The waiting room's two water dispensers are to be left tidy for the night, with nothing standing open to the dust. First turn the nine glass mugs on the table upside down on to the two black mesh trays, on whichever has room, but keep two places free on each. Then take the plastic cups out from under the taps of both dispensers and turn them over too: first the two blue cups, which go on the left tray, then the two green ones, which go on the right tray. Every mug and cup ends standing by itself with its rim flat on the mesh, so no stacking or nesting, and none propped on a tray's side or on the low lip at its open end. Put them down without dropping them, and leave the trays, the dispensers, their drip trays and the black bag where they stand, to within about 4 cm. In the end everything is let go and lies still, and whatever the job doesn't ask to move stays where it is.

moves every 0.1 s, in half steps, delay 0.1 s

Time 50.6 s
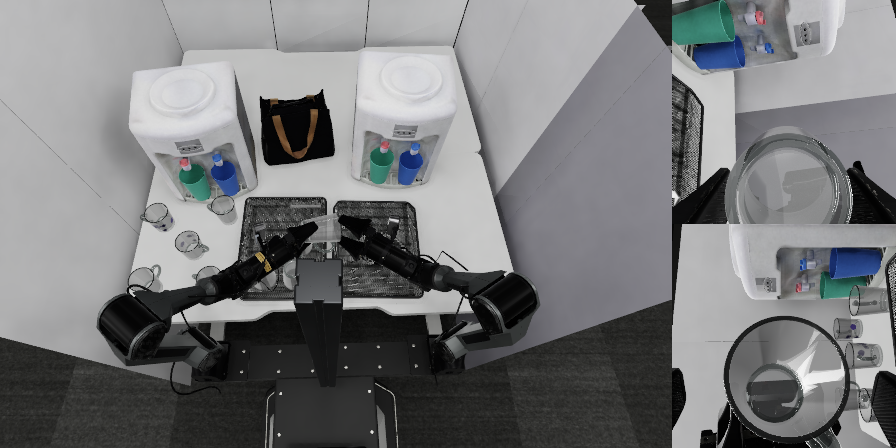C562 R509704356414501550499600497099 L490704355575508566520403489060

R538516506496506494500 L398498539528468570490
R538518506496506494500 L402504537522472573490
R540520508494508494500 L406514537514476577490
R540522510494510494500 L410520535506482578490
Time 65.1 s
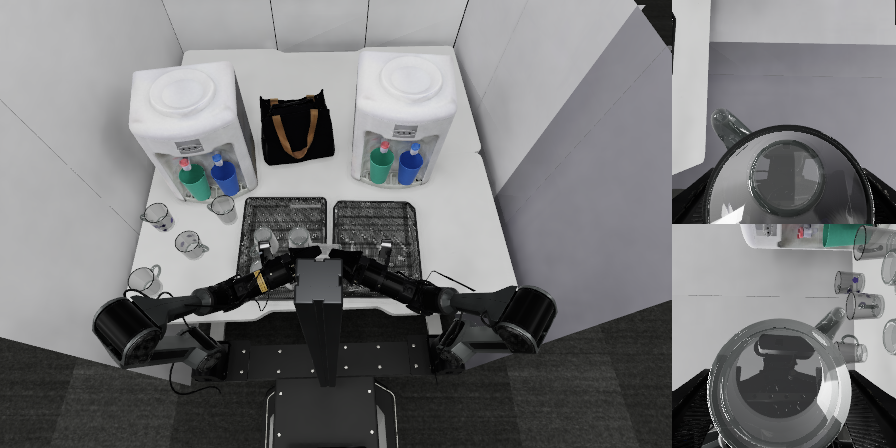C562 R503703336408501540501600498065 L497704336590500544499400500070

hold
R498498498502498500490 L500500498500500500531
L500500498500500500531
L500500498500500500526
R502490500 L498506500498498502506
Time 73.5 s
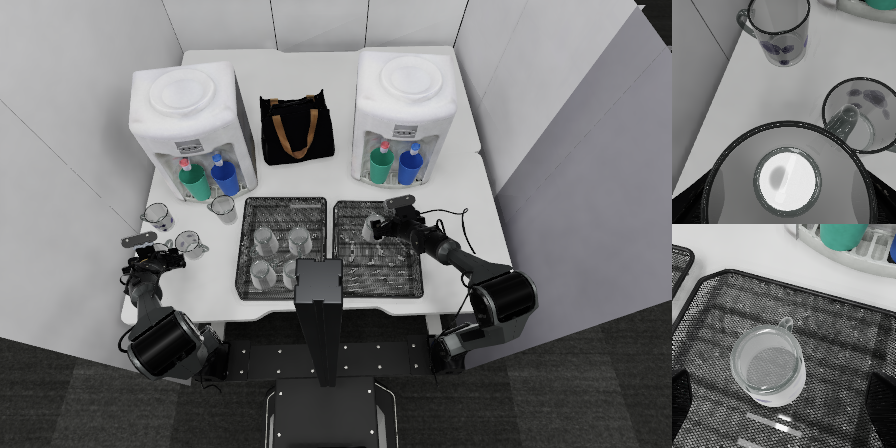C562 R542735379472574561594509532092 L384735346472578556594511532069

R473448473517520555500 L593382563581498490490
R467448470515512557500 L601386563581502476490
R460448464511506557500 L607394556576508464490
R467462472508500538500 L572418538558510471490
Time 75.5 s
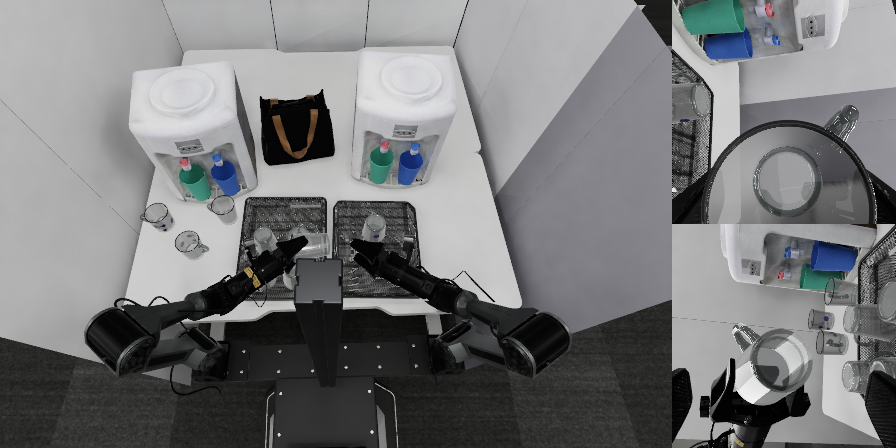C562 R516706342413507549510599504092 L488708344579506560512401494070

R486488463489484515500 L544472456489526473490
R491492476494488508500 L525468473497516482490
R493496484496492504500 L515468485503510486490
R495498490 L508468492507506488490
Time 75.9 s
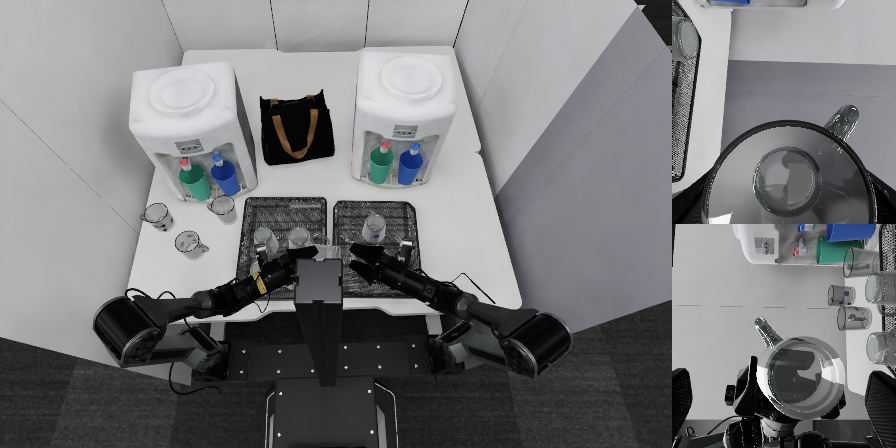C562 R515704338410502543502600499092 L494709338586505551503400504070

R496498492 L506466494509504488490
R496498492 L506466494509504488490
R496496494 L506466494509504488490
R496496494 L506472496507504490490
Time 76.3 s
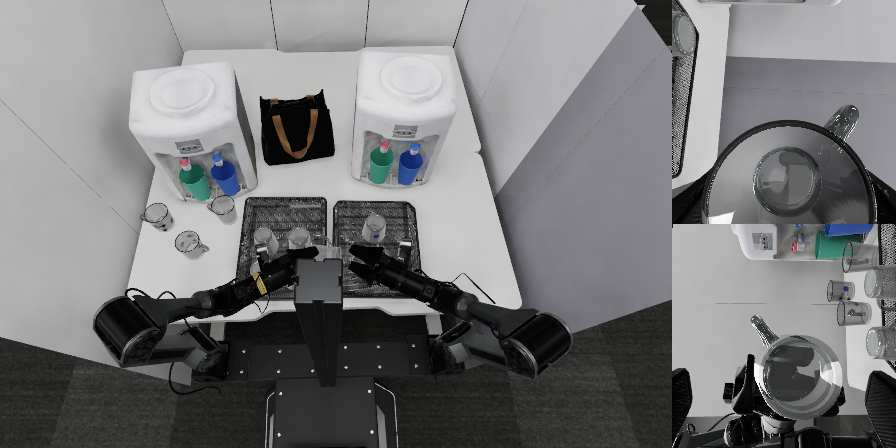C562 R515704337409503542502600498092 L494708337587503550502400504070

R498498496 L504478498504502494490
L502484500
L502488502
L500492502
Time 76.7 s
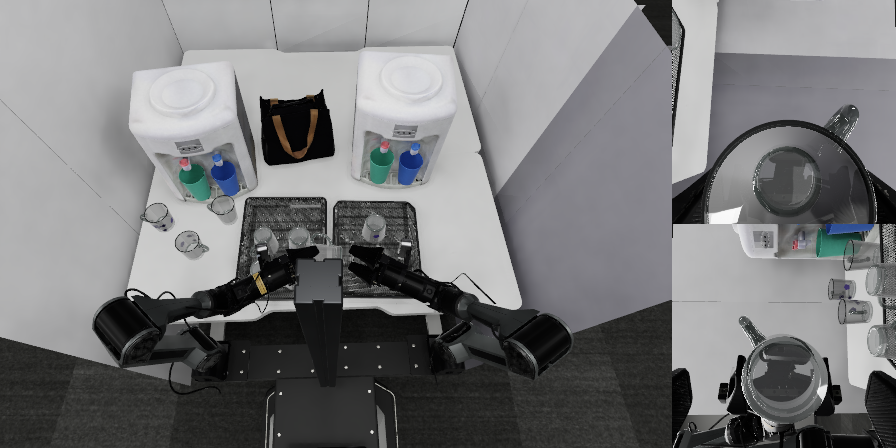C562 R514704337409503541502600498092 L495706337587500549499400502070

hold
hold
hold
L500504502
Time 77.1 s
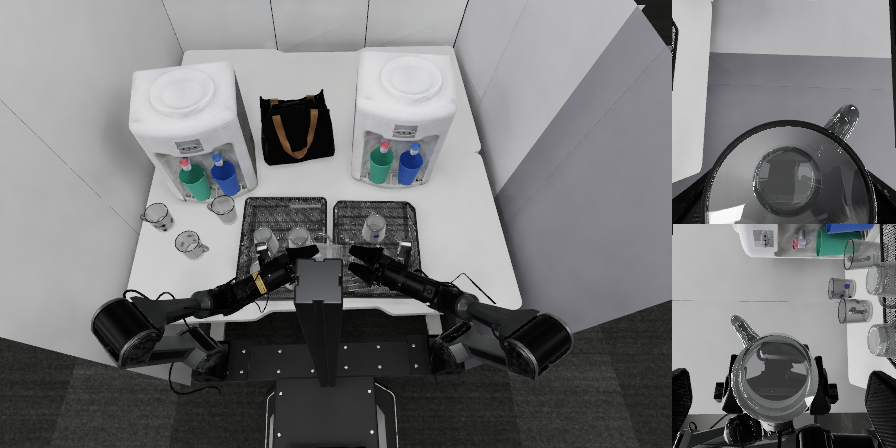C562 R514704337409503541502600498092 L495704337587499549498400501070

L500504502
hold
hold
hold
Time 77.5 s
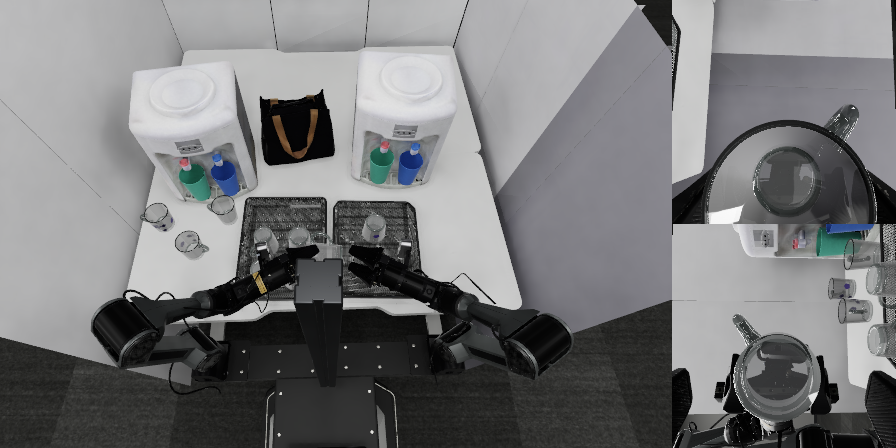C562 R514704337409503541502600498092 L495705337587499549499400501070

R472498501500500500495
R442498499500500500495
R436500507500504500490
R445502515500506498490
R465504514500506498490
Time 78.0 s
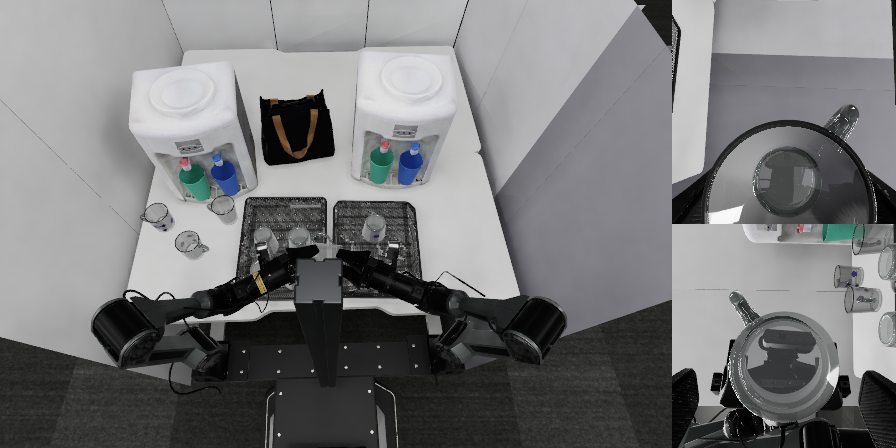C562 R506703334408501538501600498083 L495705337587499549499400501070

R477504513500504498490
R488506509500504498490
R493504510500504498490
R498502508500502498490
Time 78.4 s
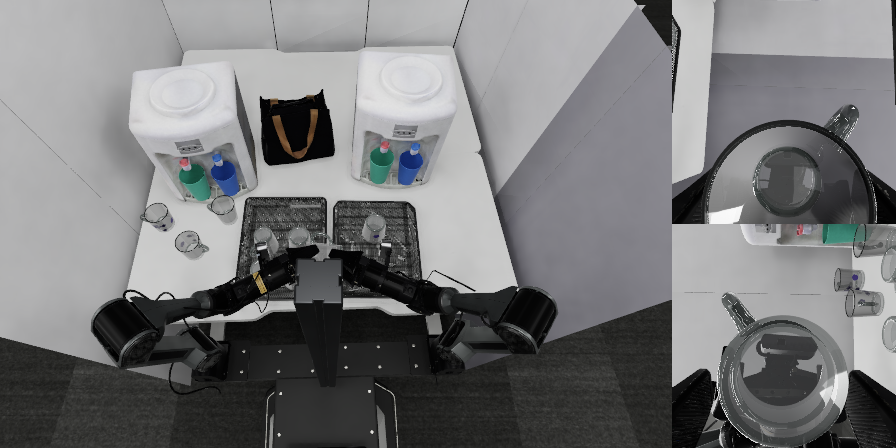C562 R503704335408502539501600498068 L495705337587499549499400501070

R498502508500502498490
R498504508500502498490
R498502508500502498490
R498502508500502498495
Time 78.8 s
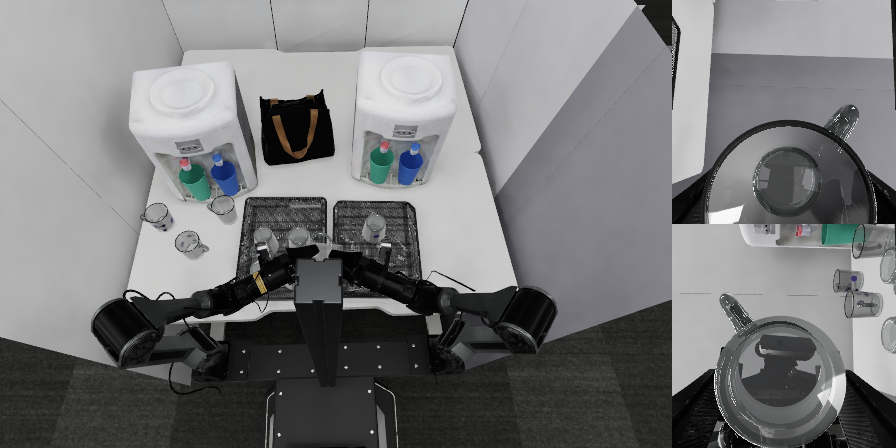C562 R503704335408502540501600498060 L495705337587499549499400501070

R498502506500502498495
R498502504500500498495
R498502502500500500505
hold
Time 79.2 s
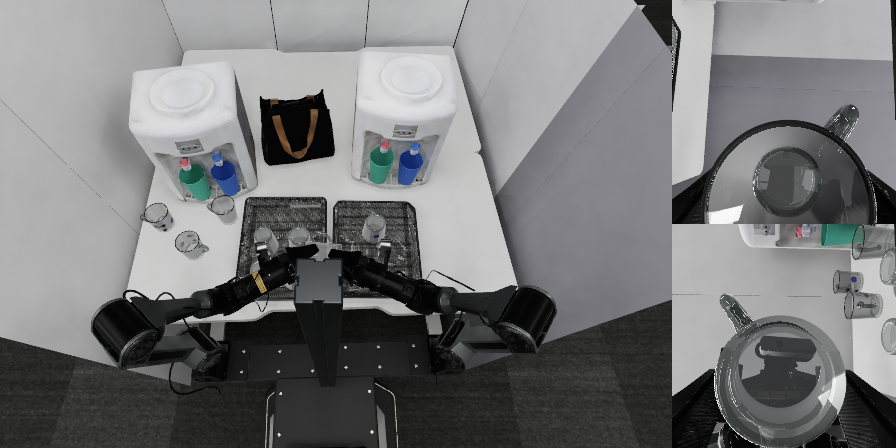C562 R502704336408502540502600498060 L495705338587499549498400502070

L502500496
L502500496
L502500496
R500500500500500500490 L502500496502502500531
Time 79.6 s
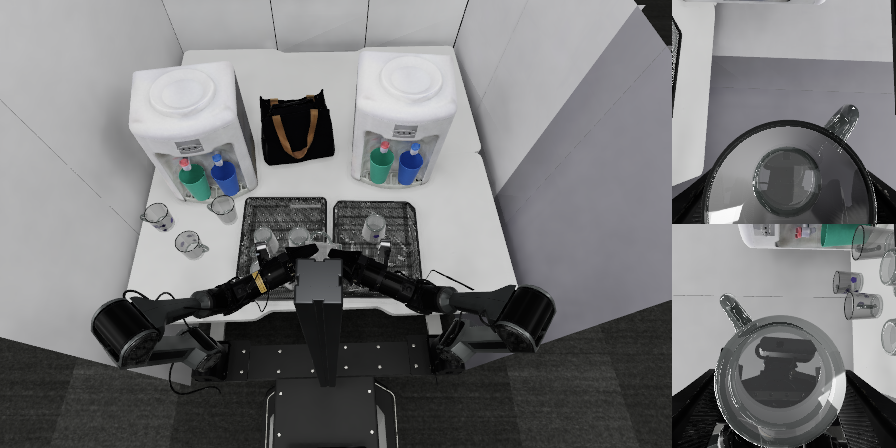C562 R502704336408502540501600498060 L495705338587500550498400502070

L502500496502502500531
L502500496502502500526
R502488498 L498506500498500500506
R502486498 L498508502
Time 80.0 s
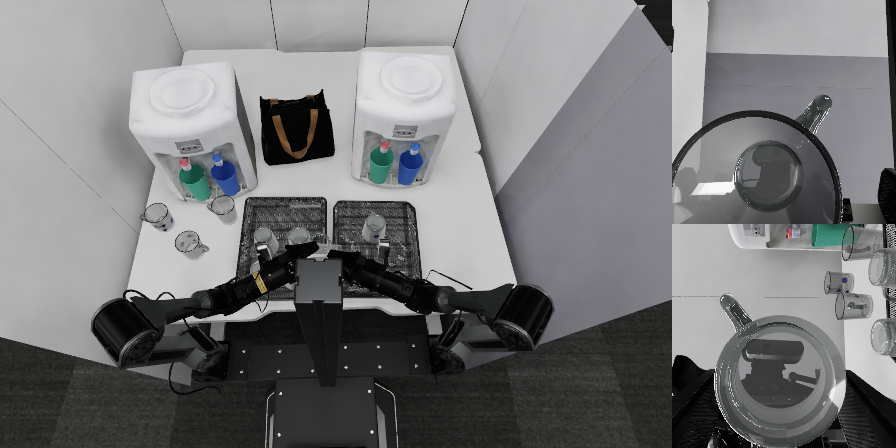C562 R502706336409505540504600497060 L495704337587498549497400500099

R502486498 L498508502
R500486498 L498508502
R524488497504502502490 L474512505498496506500
R548492496506502498490 L450516507500494508500
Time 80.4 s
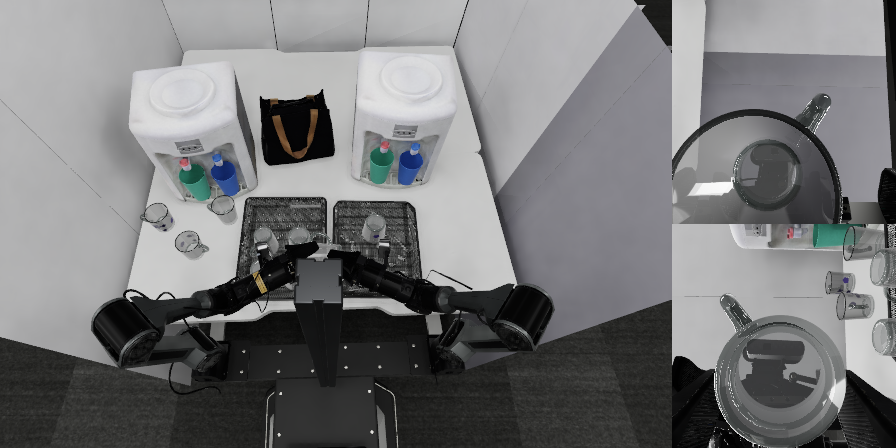C562 R502705336409504540503600498060 L495703337588497548497400500099

R572506510517512481490 L426532542501480526500
R583524520526522461490 L414550574502468542500
R584536532533528448490 L409562597501458554500
R584542540533530440490 L404562609501454558500
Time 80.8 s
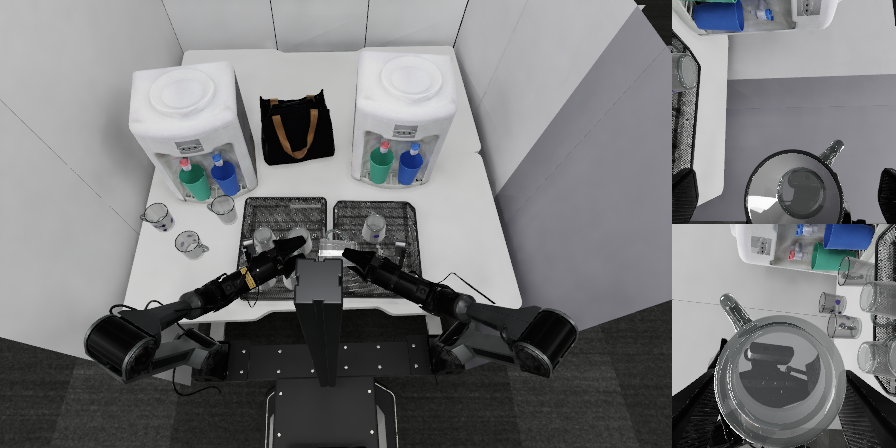C562 R513704338412508548513599508060 L485707344582507557510401498099

R580548540529528435490 L396558607499454560500
R578552538526526431490 L389556602497454562500
R576556534520522427490 L377558594491454564500
R576556534514518427490 L369560585485456563500
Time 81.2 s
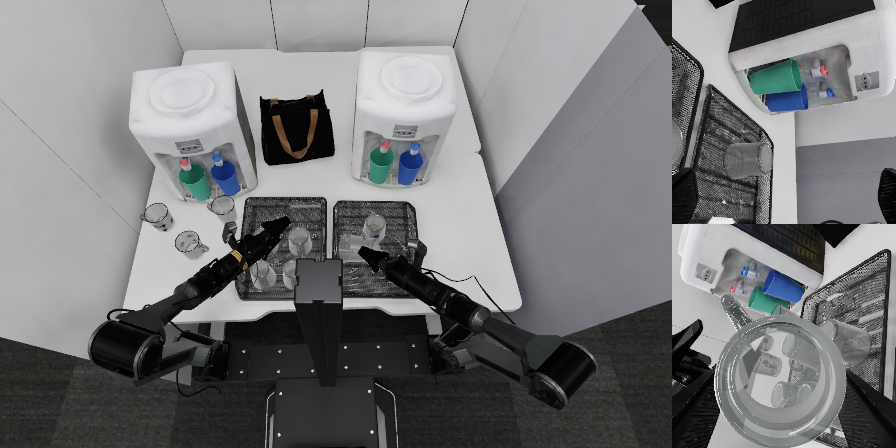C562 R524710343424524561544588520060 L471714359563525573536407501099

R572556532506512426490 L358558573479456561500
R567556527500508426490 L351558560475456559500
R563562517490498421490 L344556540467458558500
R564568511484494417490 L342554526463458558500
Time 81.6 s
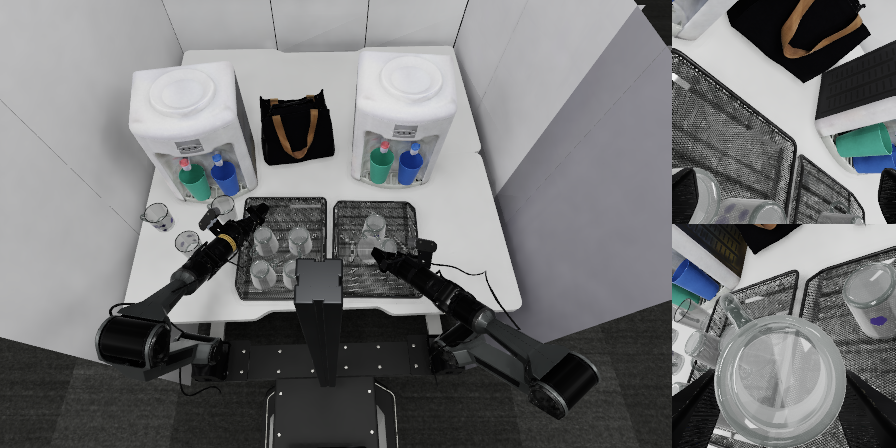C562 R536720348444548567576562519060 L450721372534547582563424517099

R562576501474486415490 L328554503451456558500
R561582491466482416490 L313556484443456559500
R553584485464480428490 L312560454429460554500
R549584480463480436490 L317562431420460546500
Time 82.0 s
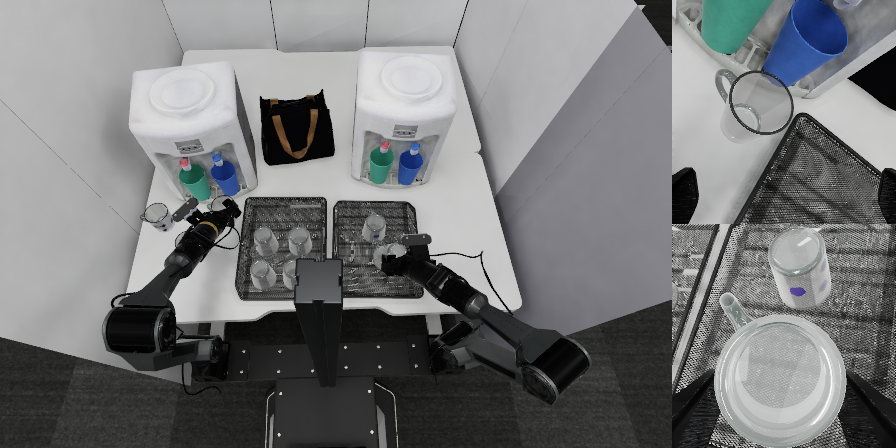C562 R546733348471578555595521522060 L420729376493571570577459549099

R537576486472486457490 L355572429428470534500
R527572489481492471490 L389580434441474521500
R518558493491496484490 L434576457463484510500
R512546493494500492490 L461564476478492505500
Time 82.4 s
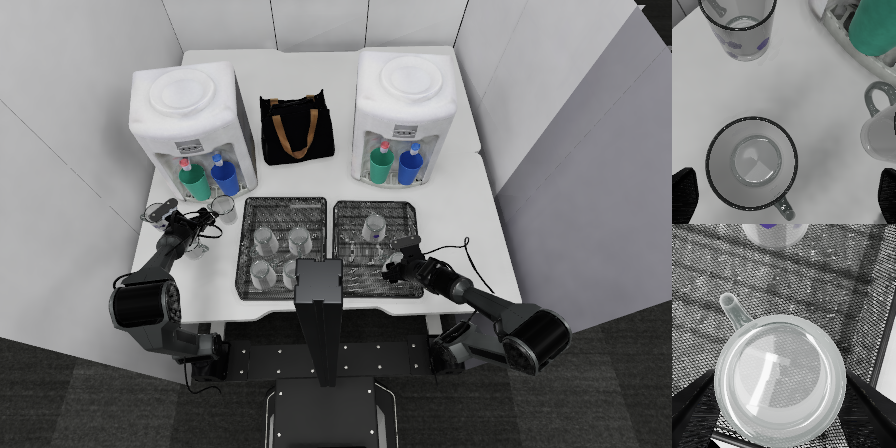C562 R550743346485589542596503529060 L400738368471586542573491568099

R510530493494502496490 L481538485490494503500
R510518493496502496490 L491520490494496502500
R510514493496502496490 L495510488496496500500
R512514493494504496490 L497510486496496500500
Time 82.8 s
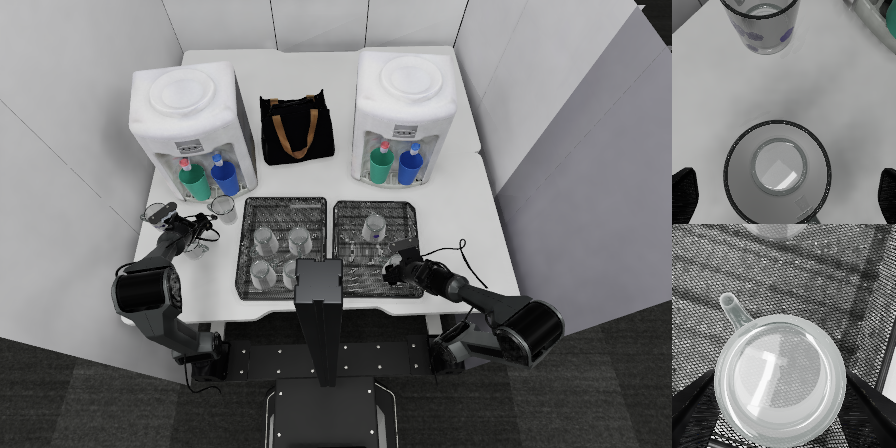C562 R550747346485590542595501530060 L395745367467588535572499570099

R512514493494504496490 L497510486496496500500
R512512493494504496490 L497510486494494500500
R512510493496504496490 L497508488496496500500
R510508495 L497506490
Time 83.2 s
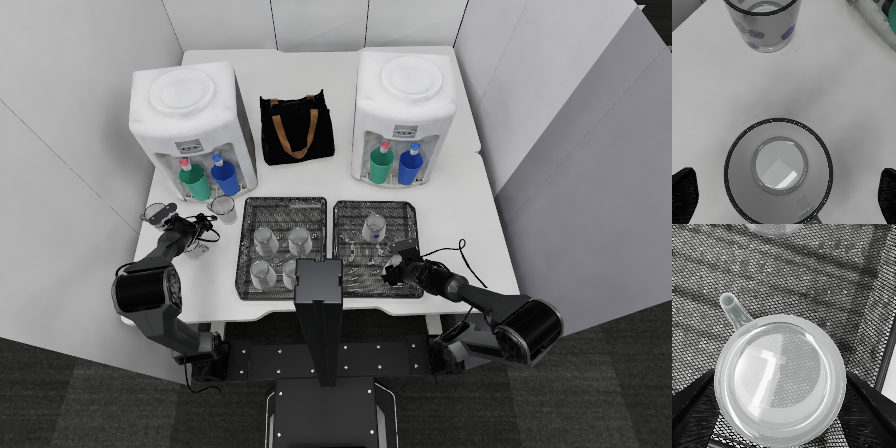C562 R550748346486590541595501530060 L395745366467588535571498570099

R508506494 L496504492
R504502498 L496502494
R502500498 L498500496
hold
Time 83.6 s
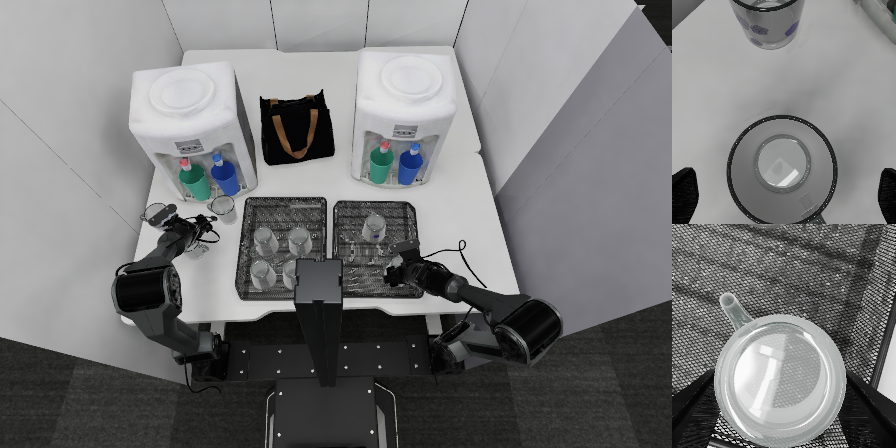C562 R551749345488591540596500528060 L395746366467588534571499571099

hold
hold
hold
R500510502 L496522502
R500522502 L492544506
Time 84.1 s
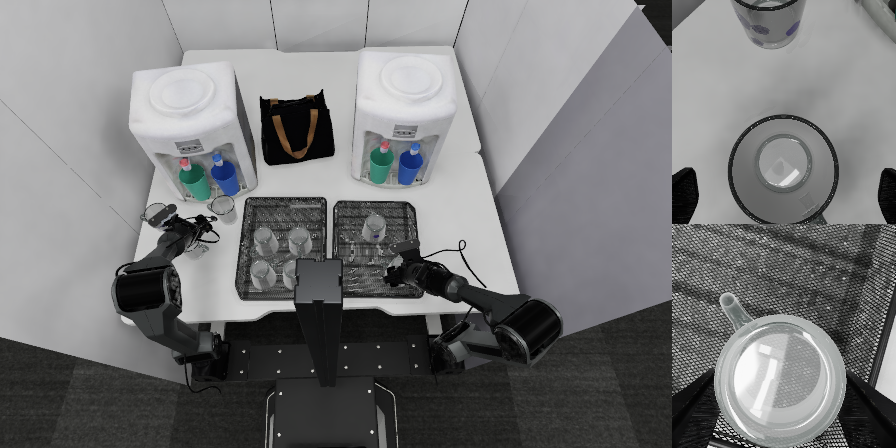C562 R552749345488591540596500528060 L395746366467588534571499571099

R498526500 L490558507
R496526500 L493556516
R496518500 L497542516
R496514500 L499532514
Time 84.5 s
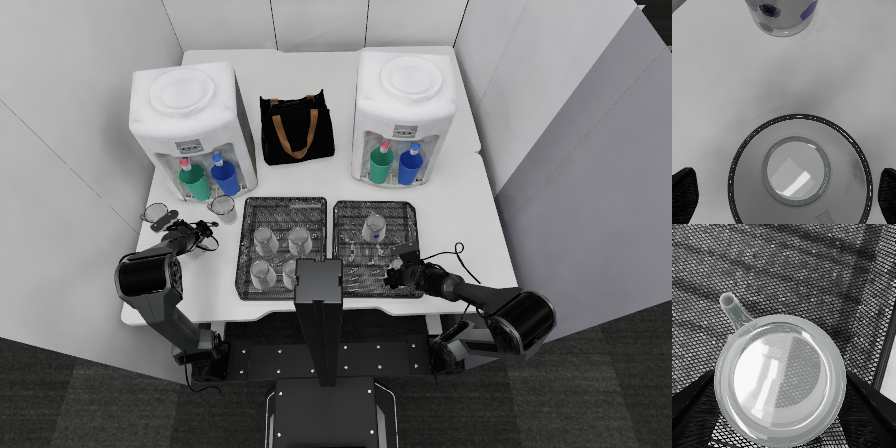C562 R552753345489591540596499528060 L393755365466589531570502572099

R496508500 L501518512
R496504500 L503508510
R498504498 L506502508
R500504498 L506502506
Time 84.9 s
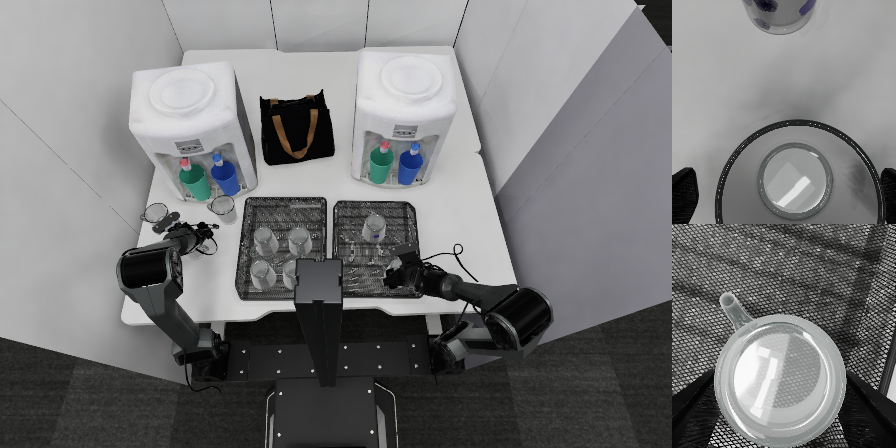C562 R552753346488590541596499529060 L392758366465588532570501572099

R500504496 L506502506
R500504496 L506502506
R500504498 L504502504
R500504498
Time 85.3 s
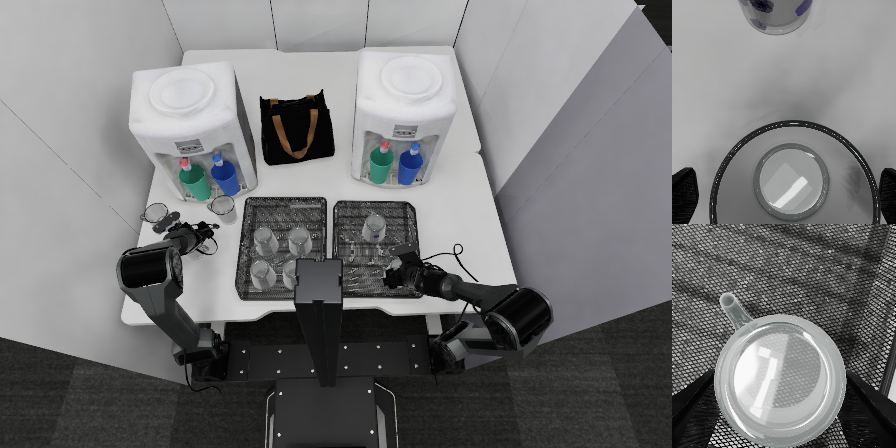C562 R551754346488590541596500529060 L393758366466588533570500571099

R502504498
R502504498
R502504498
R502504496
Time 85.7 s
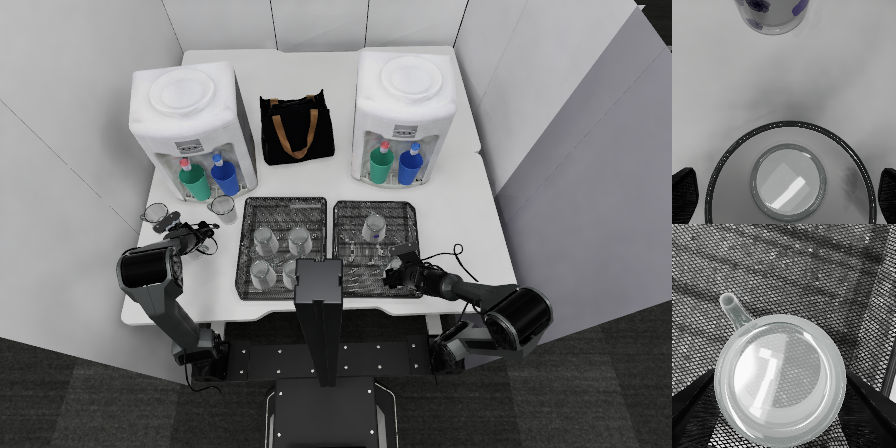C562 R551754346487590541596500529060 L393758367467588533570500571099

R502504496
R502502496498500500540 L500500500498500500460
R502502496498500500540 L500500500498500500460
R502490500500500498529 L500498500498500500460
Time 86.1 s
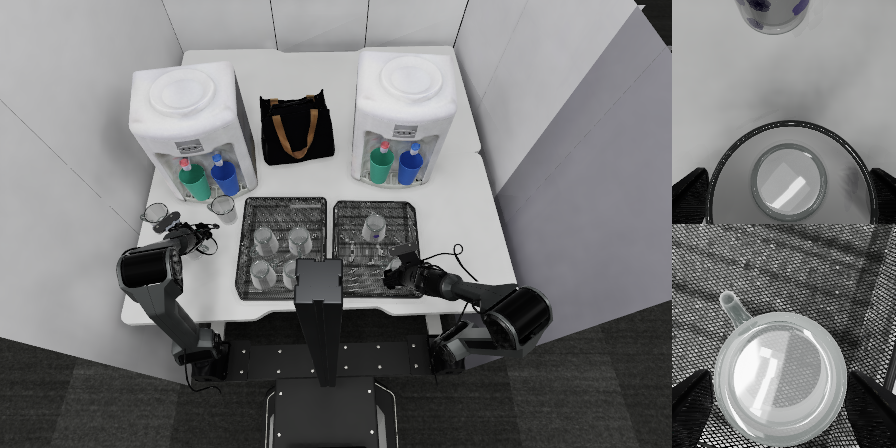C562 R551754346487590541596500529079 L393758367467588533571500571078

R502476506502502498509 L500498502500498500460
R499450520510508509500 L502484502502498500460
R492424538517514519500 L504470504504500498460
R485420551524520531500 L524436509518502495490
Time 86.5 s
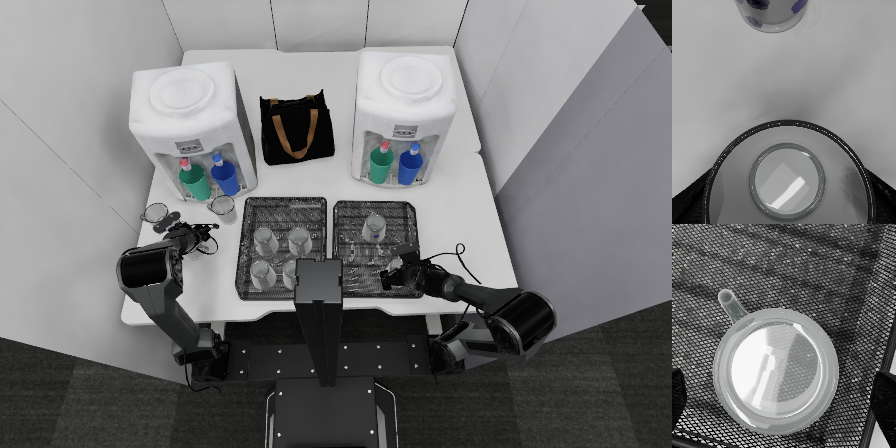C562 R552751346487590542596502527098 L393758367468589533571499571071

R481422561530522540500 L541404516535504490490
R479430559532522546500 L567374519555506483490
R477430557531522552500 L591360519567512475490
R474430547529518556500 L613358516576518468490
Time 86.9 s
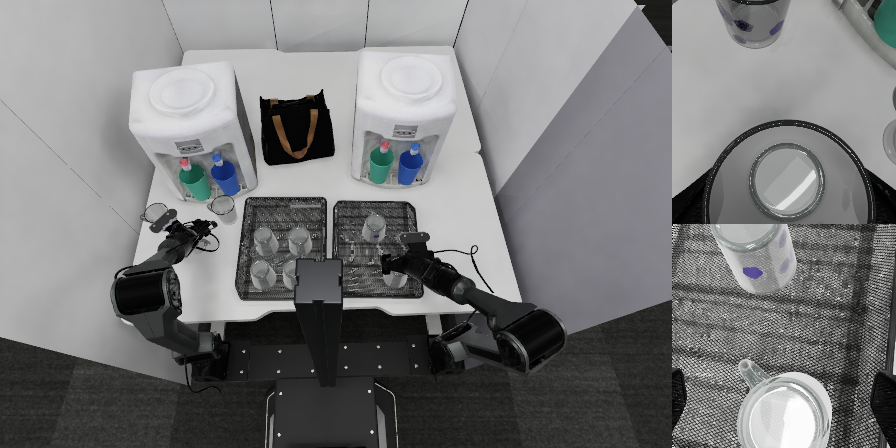C562 R550741354476580555597519516098 L399745367473584548570483569071

R470430537527516559500 L624358512580522466490
R465430524521510565500 L634372505574528460490
R461428512517506567500 L640382501568532457490
R454430496511498569500 L648396496561536451490
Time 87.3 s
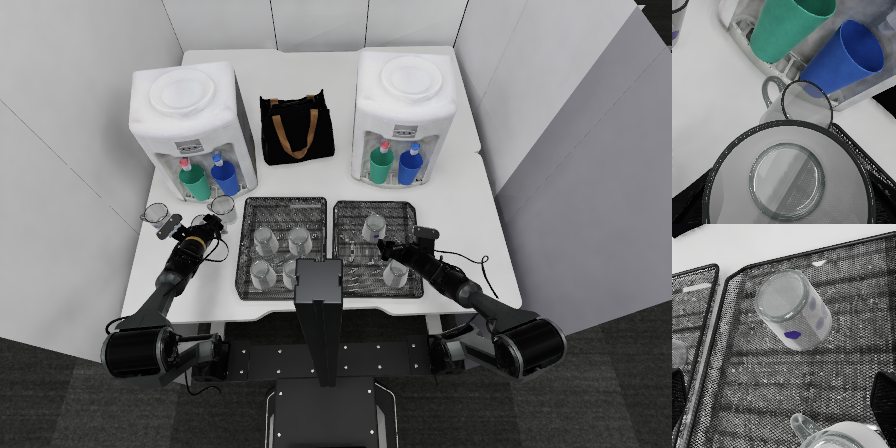C562 R546734360462564566590544510098 L415728367490566575571452552071

R451432483507494568500 L653404490553540449490
R449432471501490568500 L657412480545546446490
R448434463497486566500 L660416474539548446490
R448436455491484564500 L660424464529550441490
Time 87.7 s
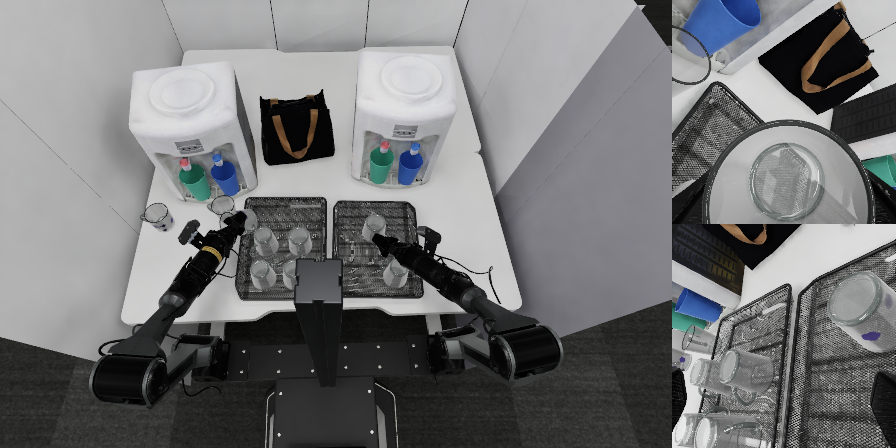C562 R538724357438542566563577510098 L442717365525541588559422520071

R449436449487482561500 L661428454523554441490
R449436443485478561500 L657436444515554439490
R449436439483476559500 L653446436507554440490
R443432439481476557500 L648454427497554444490
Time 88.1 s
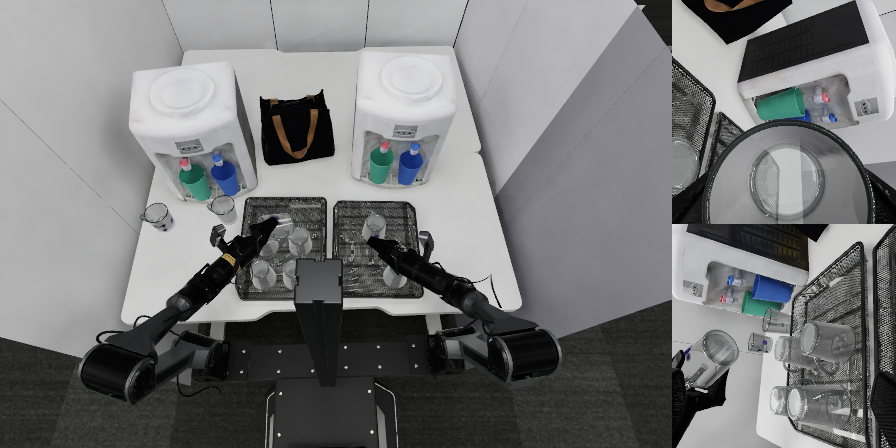C562 R530716349421524556532594506098 L467710357558523578536407500071

R437432441479476555500 L642458421491554443490
R436444455484482543500 L620464426488548451490
R441456471488488531500 L600468433490542457490
R457474488493496518500 L569472449494530468490
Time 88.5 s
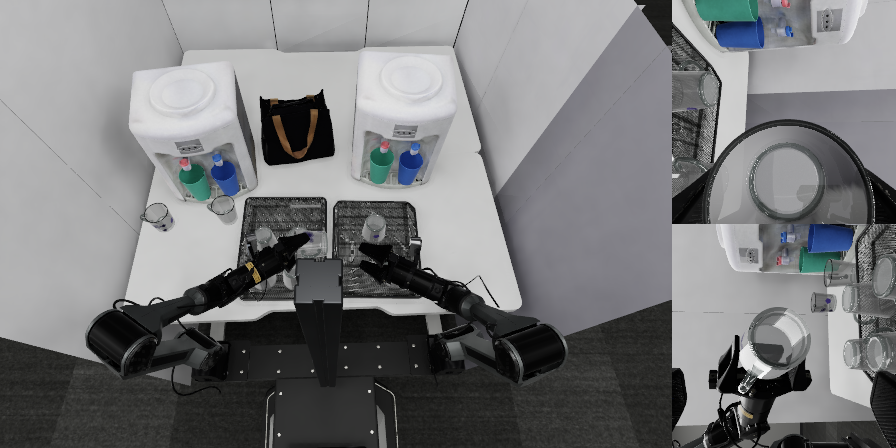C562 R520707339410507544506600497098 L489709345581511557512401502071

R468484498500500508500 L550472461495522474490
R484488507 L527470477499512480490
R491488510506504500500 L515470489503506484490
R495486510506502500500 L506470496505502488490
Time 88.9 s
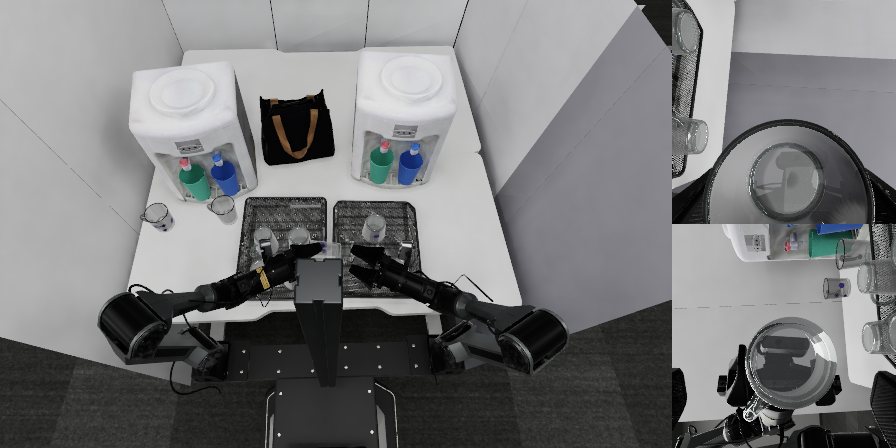C562 R515707337409504542501600492098 L496709340588507547504400506071

R496486508506502500500 L504472498505502488490
R496486508506502502500 L504472498505502490490
R496486508506502500500 L504472498505502490490
R498488506506502500500 L504476498504502492490
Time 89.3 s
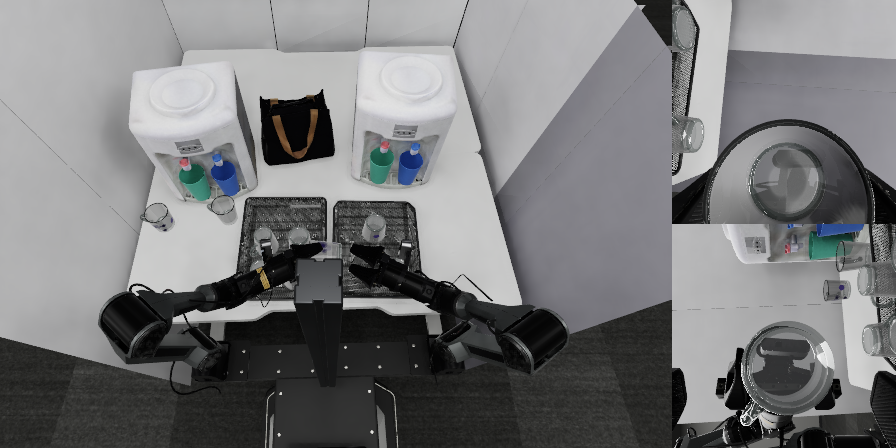C562 R515706338410504542501600493098 L497708340588505547503400506071

R500492504 L504480498504500492490
R500494502 L504484500504500494490
R500496500 L502488502
R500496500 L500494502
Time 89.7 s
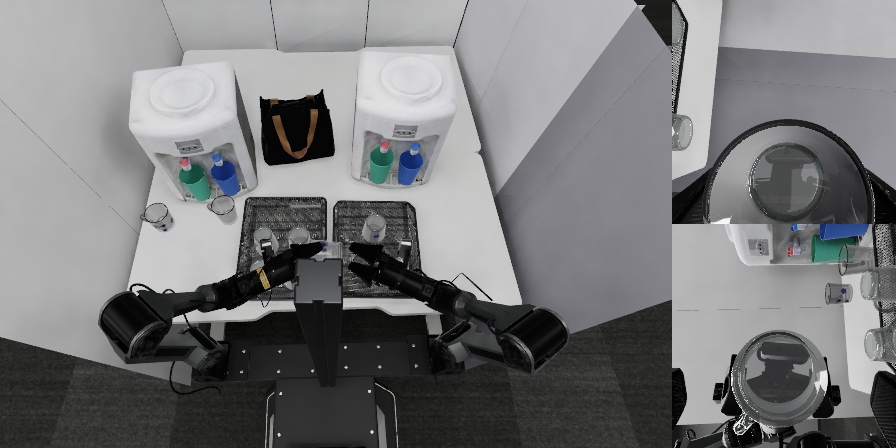C562 R515705338410503543501600494098 L497706339588502547499400505071

hold
hold
hold
hold
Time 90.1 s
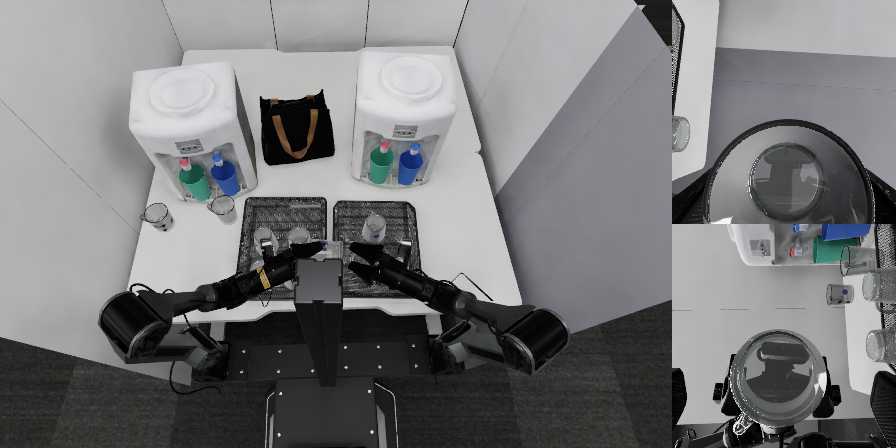C562 R515705338410503543501600495098 L497706339588501547499400504071

hold
R472500499500500500495
R444500499498500500495
R438502503498500500490
R446506507498502500490
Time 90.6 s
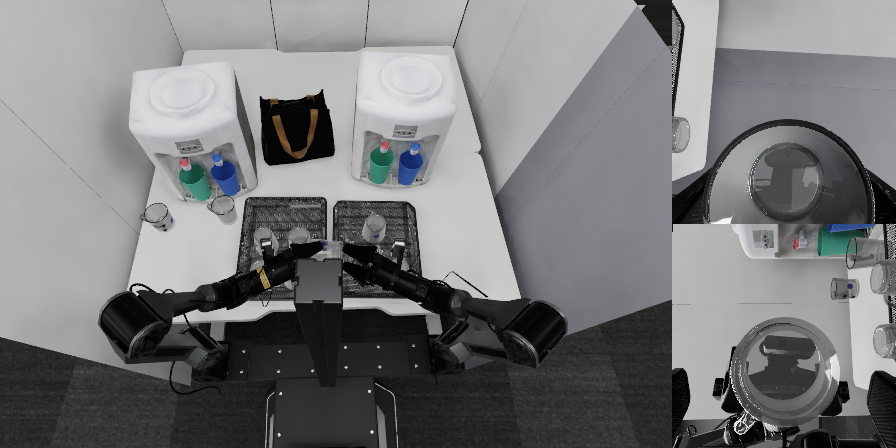C562 R509704337409502542500600496093 L497706339588501547499400504071

R464508506498502498490
R478508505498502498490
R490506503498502498490
R496508502498500498490
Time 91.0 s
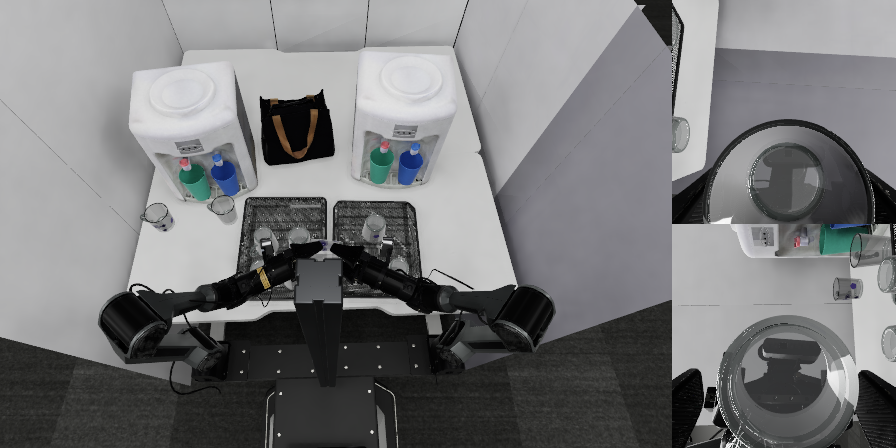C562 R503704338410502543500600495078 L497706339588501547499400504071

R498508502498500498490
R498508502498500498490
R498506502498500498490
R498504500500500500490
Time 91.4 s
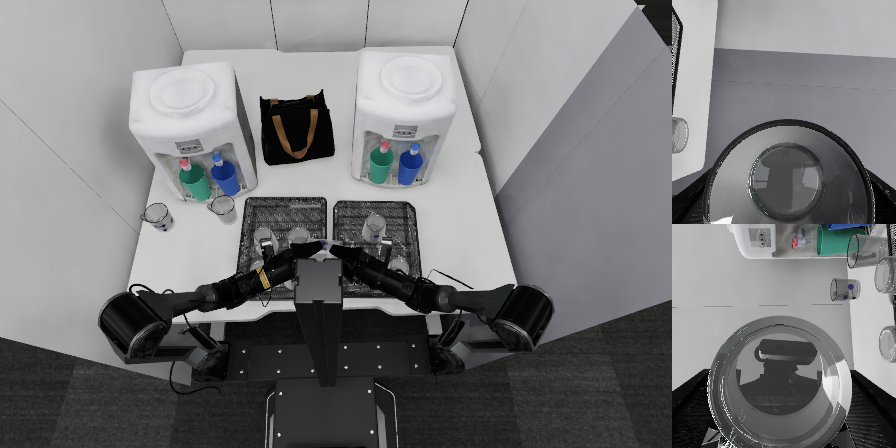C562 R503705338410503543501600495066 L497705339588501547499400504071

R498504500500500500495
R498504500500500500495
R498502500500500500495
R500502500500500498505
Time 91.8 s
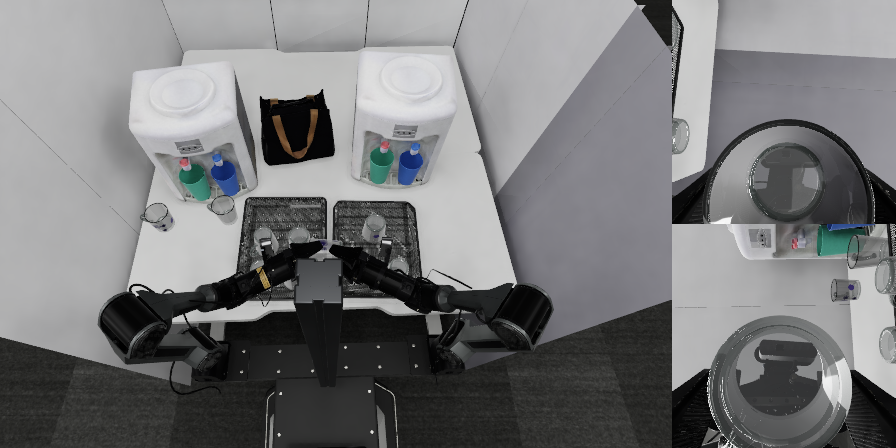C562 R503705339410503543500600495066 L497706340588501547499400504071

hold
R500502498500500500490 L500500498500502500530
L500500498500502500530
L500500500500500500525
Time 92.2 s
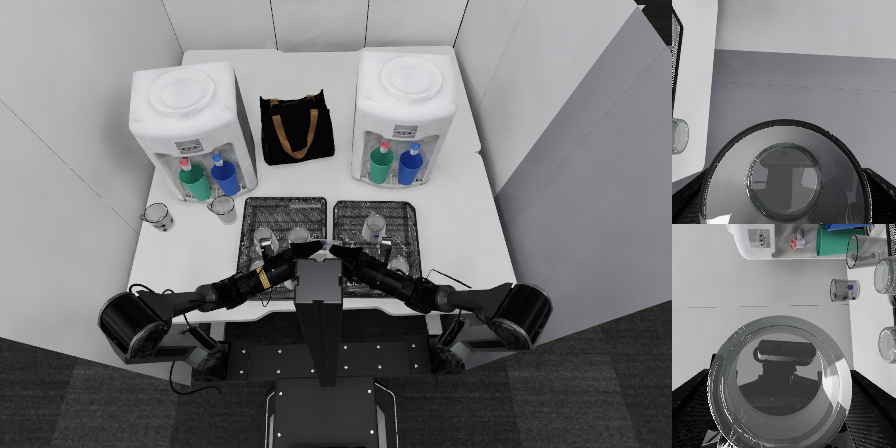C562 R503706338410504543502600494066 L497705340588500547498400504084

R502492500 L500508500498500504506
R502488500 L500510500
R502488500 L500508500
R502490500 L500508500
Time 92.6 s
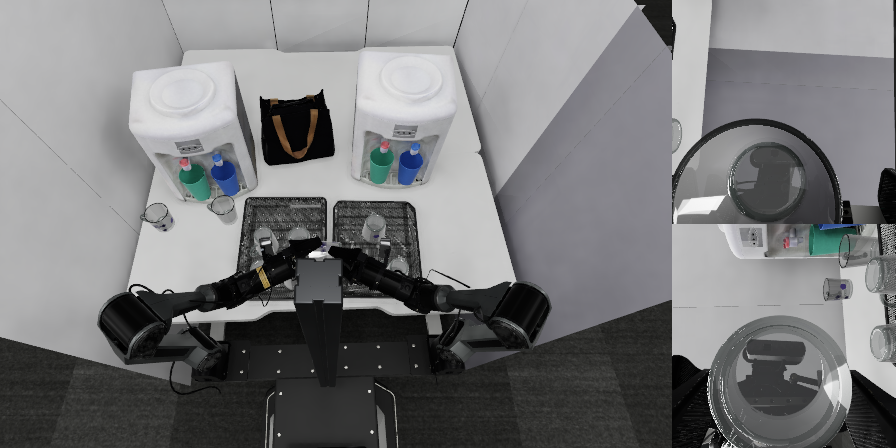C562 R503707338410505543503600494065 L497704340588499547497400503099

R526486503506502496490 L470512502500496506500
R548486504512504491490 L442514505499494510500
R548478535530512467490 L416538546502478532500
R535474560543518446490 L404562583501464554500
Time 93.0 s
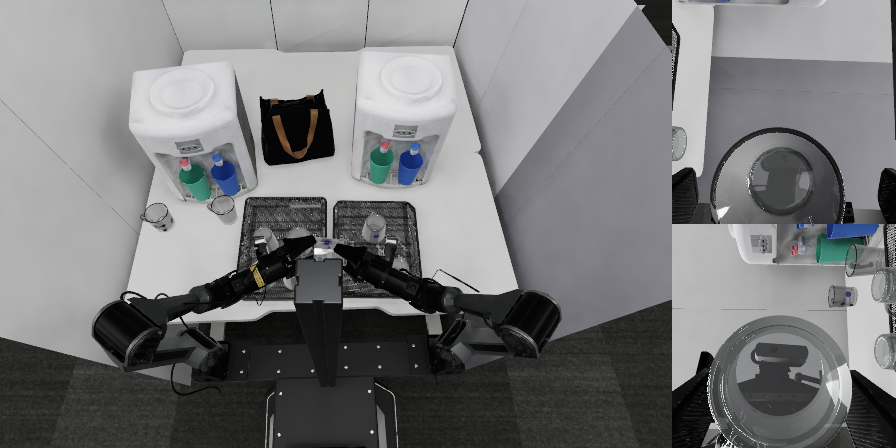C562 R506704339410503544503600498065 L493704341587500549499400502099

R524474583548522426490 L396576613500454570500
R523472595546524418490 L391570629500448574500
R523498595533520410490 L381560626496448576500
R525522589521516405490 L374558624490450578500
